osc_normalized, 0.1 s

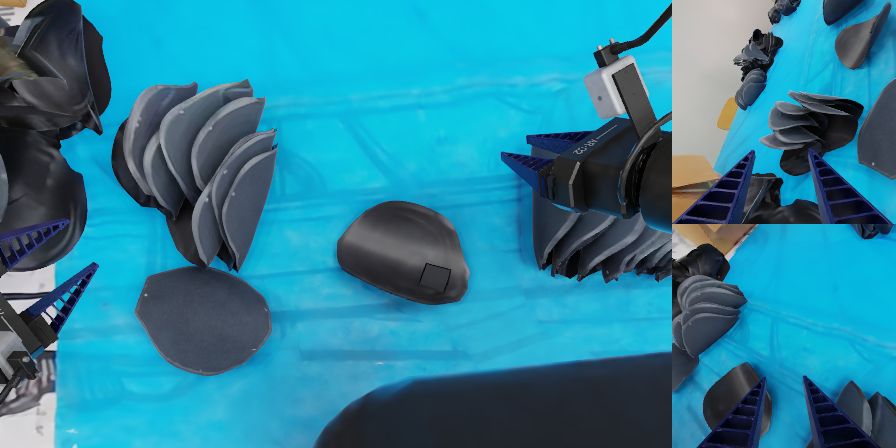R 400 -185 165, 56 56 -62, 50 -82 -29, 39. L 335 268 181, 62 -74 -27, -63 -25 -74, 55. Camera 139 35 849, 28 -3 -96, -10 -99 0

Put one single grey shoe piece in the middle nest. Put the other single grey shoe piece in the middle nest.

[-0.014, 0.008, -0.017, 0.008, 0.048, 0.043, 0.26, -0.018, 0.008, -0.030, 0.067, -0.038, -0.079, -0.07]
